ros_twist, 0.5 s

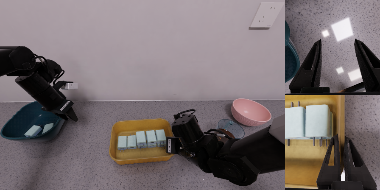R 372 -88 61, 66 15 -73, 5 -99 -16, 7. L 435 300 118, 5 -23 -97, -33 -92 20, 49. Camera 120 31 489, 77 -1 -64, -1 -100 0

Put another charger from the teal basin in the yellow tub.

right_twist: {linear: {x: 0.000, y: 0.000, z: 0.000}, angular: {x: 0.00, y: 0.00, z: 0.00}}
right_gripper: {position: 0.001}
left_twist: {linear: {x: 0.022, y: 0.145, z: -0.005}, angular: {x: 0.19, y: 0.01, z: 0.56}}
left_gripper: {position: 0.048}
